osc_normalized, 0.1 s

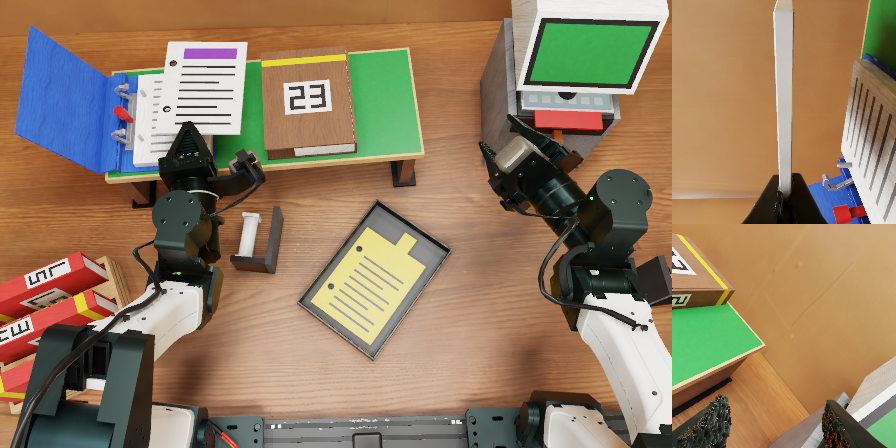R 370 -192 257, 87 47 -13, 43 -63 65, 46. L 417 235 216, 99 14 -4, -4 2 -100, 4. Camera 16 22 931, 34 1 -94, -3 -100 -2

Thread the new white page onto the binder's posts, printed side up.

[-0.022, -0.068, -0.030, 0.085, 0.130, -0.131, -0.04, -0.007, 0.050, -0.057, 0.004, 0.011, 0.007, 1.00]
